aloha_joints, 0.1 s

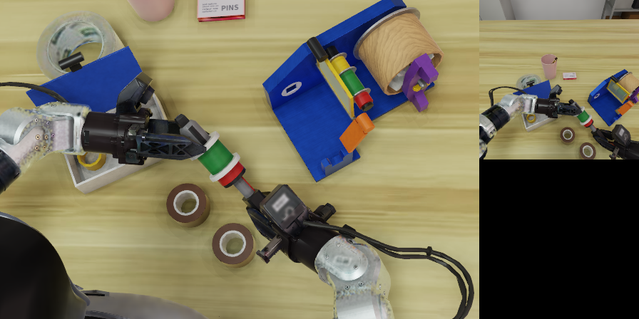R joints 21 -32 8 -22 12 15 40, 202 -98 57, 55 68 -48, -75 65 7, 20. L joints -45 33 -52 31 -72 33 -59, 264 -28 111, -5 -99 -14, 60 8 -80, 45. Camera 1 -204 877, 30 15 -94, 6 -99 -14
[-0.782, 0.573, -0.910, 0.544, -1.261, 0.568, -1.024, 0.53, 0.362, -0.566, 0.142, -0.378, 0.216, 0.265, 0.700, 0.24]

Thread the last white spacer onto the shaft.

[-0.789, 0.572, -0.915, 0.549, -1.260, 0.579, -1.027, 0.69, 0.363, -0.565, 0.142, -0.380, 0.215, 0.267, 0.694, 0.00]
